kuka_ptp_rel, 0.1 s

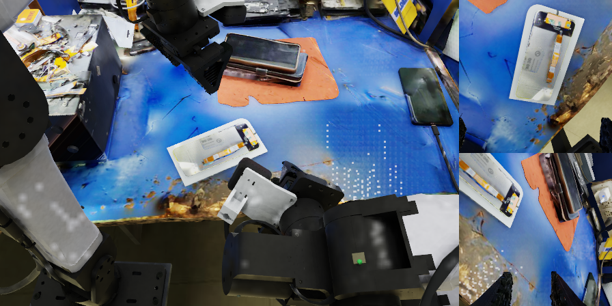R joints 92 64 32 -44 61 14, 144 -48 121, 88 13 -46, 47 -44 77, 30. L joints -22 99 98 -86 8 25, 287 92 185, -2 -14 -99, -74 -67 11, 94. Camera -78 14 539, 53 4 -85, 5 -100 -2

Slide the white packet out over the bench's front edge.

R: PTP_REL {A1 1.80, A2 2.60, A3 -0.66, A4 0.96, A5 0.89, A6 0.56}
R: GRIP(29.9)
L: PTP_REL {A1 -0.40, A2 1.07, A3 -0.42, A4 0.41, A5 0.07, A6 0.93}
